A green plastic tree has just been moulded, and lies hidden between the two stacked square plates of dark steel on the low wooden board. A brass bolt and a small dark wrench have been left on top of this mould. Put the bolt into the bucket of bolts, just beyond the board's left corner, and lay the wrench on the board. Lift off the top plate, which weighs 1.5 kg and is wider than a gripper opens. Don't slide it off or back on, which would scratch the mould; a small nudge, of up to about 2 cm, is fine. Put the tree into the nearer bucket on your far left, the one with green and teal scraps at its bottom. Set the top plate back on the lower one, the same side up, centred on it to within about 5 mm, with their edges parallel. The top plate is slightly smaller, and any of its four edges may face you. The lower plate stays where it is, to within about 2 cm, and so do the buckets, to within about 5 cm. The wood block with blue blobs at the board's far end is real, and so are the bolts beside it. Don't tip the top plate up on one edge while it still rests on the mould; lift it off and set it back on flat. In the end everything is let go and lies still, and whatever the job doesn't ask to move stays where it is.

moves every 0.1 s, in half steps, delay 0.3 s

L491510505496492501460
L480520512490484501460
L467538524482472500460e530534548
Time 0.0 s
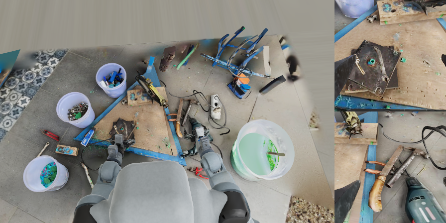C568 R533814355479557579597501525102e583758212 L435815348508558581600496493101e417761198

L453550532476462499466e541544570
L451558538474458499478
L448562540473456494489
L444562539473456492500e460526620
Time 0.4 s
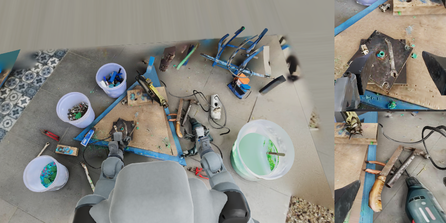C568 R533814355479557579597501525102e583758212 L427822351492568573599498513051e420766207

L438556540474460497500
L461542533482470496500
L475532523487478494500e499506566
L485518510492488497500e489500535
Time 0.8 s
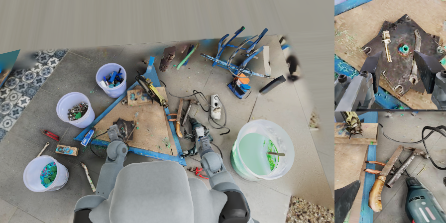C568 R533814355479557579597501525102e583758212 L416835357475581553590499544040e422772225

L491504507
hold
hold
hold
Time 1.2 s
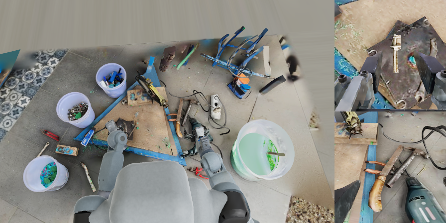C568 R533814355479557579597501525102e583758212 L413839360473585546585499552040e423774236

L496516503
L493530509500496500500
L490546511
L494552513500496500500e460492529
L497548506e450488526
L492536501
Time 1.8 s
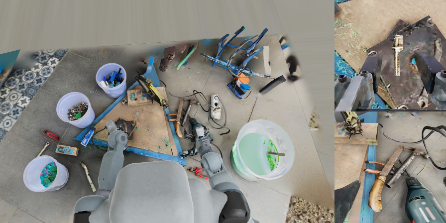C568 R533814355479557579597501525102e583758212 L412843362472584546584499554040e421773237

L502520498498500500460
L500508498498500500460e489496507
L502500502500500500471e489496507
L499498504500500502486
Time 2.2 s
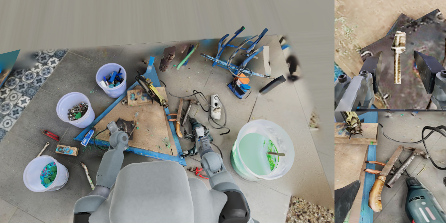C568 R533814355479557579597501525102e583758212 L411851362471585545584499555029e416772240

L500500502500500500486
L500498502500500500486
hold
hold
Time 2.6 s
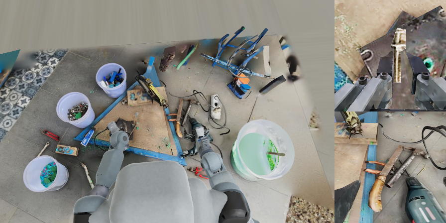C568 R533814355479557579597501525102e583758212 L411851362471585545584500555014e415772241

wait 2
L502478502
L500454502
L476418515502494498490e464488511
L450398524500490498490e452482526
L415386545500486500490
L404392554500482498490
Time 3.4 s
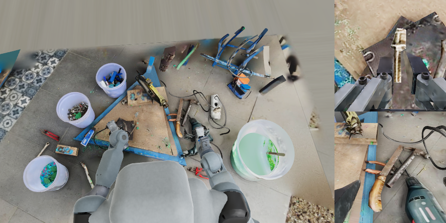C568 R533814355479557579597501525102e583758212 L411844362471586543582499557014e413771243

L388402556500478498490e456472571
L386408555498478498490e445462577
L374422556498478500490
L373438560499478496490
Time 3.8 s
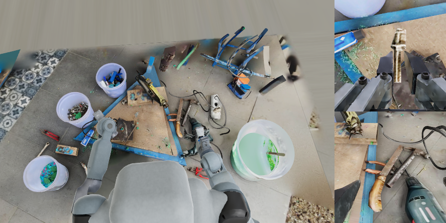C568 R533814355479557579597501525102e583758212 L390822371468587537574499567014e405766255

L363466559497476496490e451440584
L359484560497476496490e444428587
L374526550494482499490
L398562541496486497490
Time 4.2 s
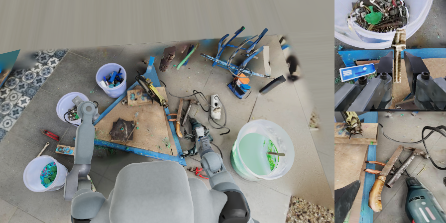C568 R533814355479557579597501525102e583758212 L369812382466589532565498576014e398759268

L432602523496492497490
L454616512496494499490e500464548
L477622505494498499490e511468552
L475612503494500501490
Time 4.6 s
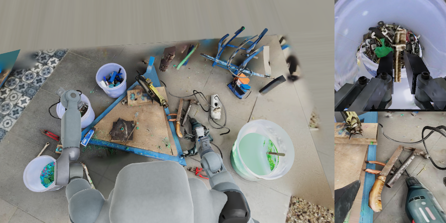C568 R533814355479557579597501525102e583758212 L348823393464589528557497582014e394748284

L482588498
L489568490
L491534491498498502514
L495512491498498502513
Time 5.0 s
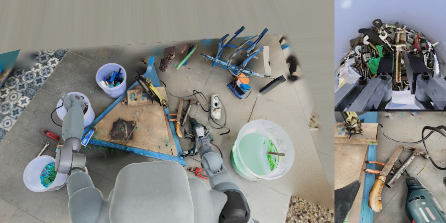C568 R533814355479557579597501525102e583758212 L345842395465590527558498582014e396743292

L496502497500498500511
hold
hold
hold
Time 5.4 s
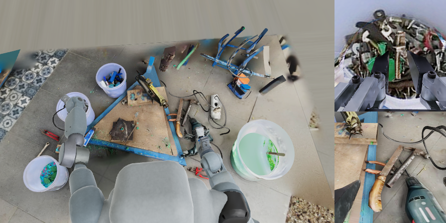C568 R533814355479557579597501525102e583758212 L344846393464590525557499582025e400741297

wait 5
L504478499
L509458495
L511414493
L519386492
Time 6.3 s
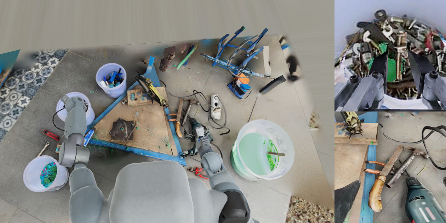C568 R533814355479557579597501525102e583758212 L345844393464590525556500583025e397743293

L533364494504504503500
L545360492504504501500
L582398479504518501500e454504433
L607432468504532501500e446500422
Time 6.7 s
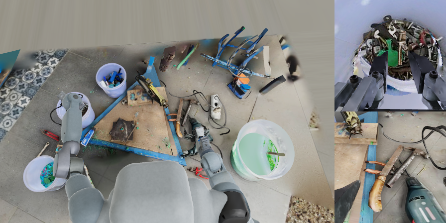C568 R533814355479557579597501525102e583758212 L349822389464590523556501583025e390746282

L626484450499540504500
L638510452502540502500
L636532445500538502514
L630542445500538502514e470490450
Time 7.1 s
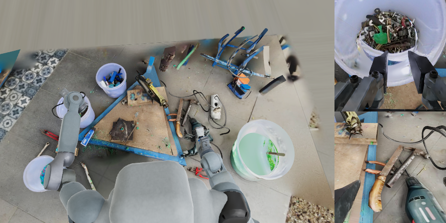C568 R533814355479557579597501525102e583758212 L371812383470590532571499570025e384748269

L624556444500536500510e465480459
L617564441498536502500
L621572437496538501500
L621570439498536500500
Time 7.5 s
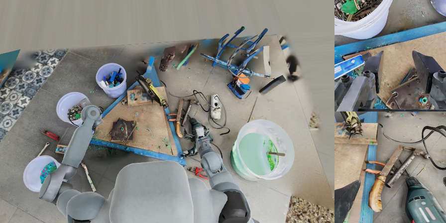C568 R533814355479557579597501525102e583758212 L393819375477589539585498553039e382750260

L617568443498534500500e495498491
L610566444498532500500e496494501
L576548458498526502500
L553534469498518502500
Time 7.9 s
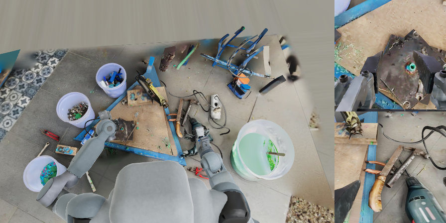C568 R533814355479557579597501525102e583758212 L420834363489589543596499528039e381750256

L526516485500508500500
L511508489e495494505
Le493492505
hold
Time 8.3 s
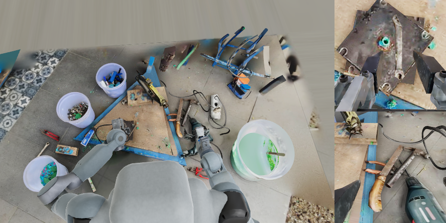C568 R533814355479557579597501525102e583758212 L429839358493590544598499518039e380750256

hold
hold
L497516508
L496530516
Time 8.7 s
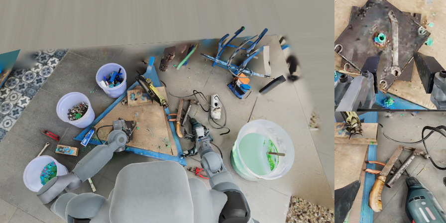C568 R533814355479557579597501525102e583758212 L429839358493590544598499518039e381750257

L493546519
L493552519e514504528
L492548511e509500525
L496540503
L498524500500500502461
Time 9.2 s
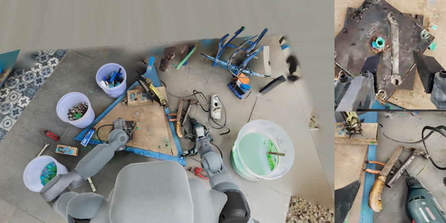C568 R533814355479557579597501525102e583758212 L428848362493589544598499518039e383751259

L500510498498500502461
L500502498498500500472
L502502498500500500483
L502502498500500500483
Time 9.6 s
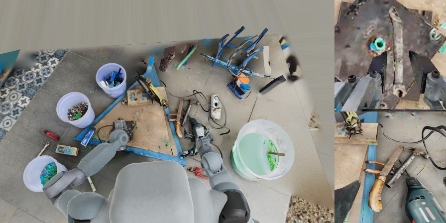C568 R533814355479557579597501525102e583758212 L428852362492590544598500518017e384751261

L500502498500500500483
hold
hold
hold
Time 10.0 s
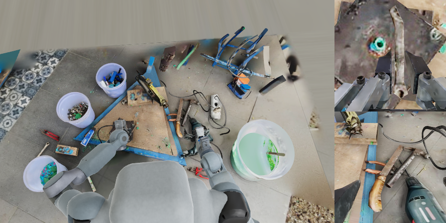C568 R533814355479557579597501525102e583758212 L428852362492590544598500518017e383750261

hold
L498482500
L496462499
L457462517500518500490
L419476530502536500490
L370490537501544504490
L362500536499548504490e440410524
L362508536499546504490e459424535
